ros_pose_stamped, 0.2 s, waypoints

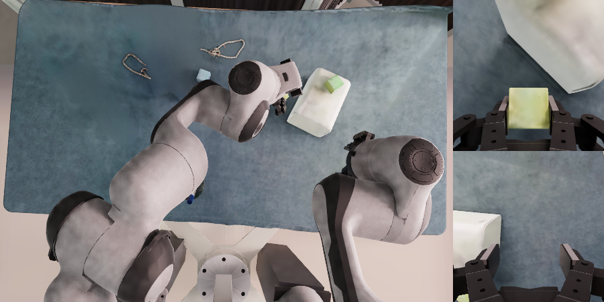R 439 -254 292, 4 3 -100, -97 23 -3, 58. L 624 -99 131, 16 -33 -93, -91 -42 -1, 32. Camera 365 20 1170, 8 1 -100, 12 -99 0
right_pose: {position: {x: 0.4392, y: -0.2542, z: 0.2924}, orientation: {x: -0.620, y: 0.784, z: 0.000, w: 0.026}}
right_gripper: {position: 0.0577}
left_pose: {position: {x: 0.6240, y: -0.0986, z: 0.1308}, orientation: {x: 0.828, y: -0.530, z: 0.158, w: 0.097}}
left_gripper: {position: 0.0322}

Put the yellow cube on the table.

right_pose: {position: {x: 0.4735, y: -0.2553, z: 0.2831}, orientation: {x: -0.588, y: 0.808, z: 0.008, w: 0.037}}
right_gripper: {position: 0.0580}
left_pose: {position: {x: 0.6246, y: -0.0873, z: 0.0988}, orientation: {x: 0.811, y: -0.554, z: 0.157, w: 0.105}}
left_gripper: {position: 0.0001}
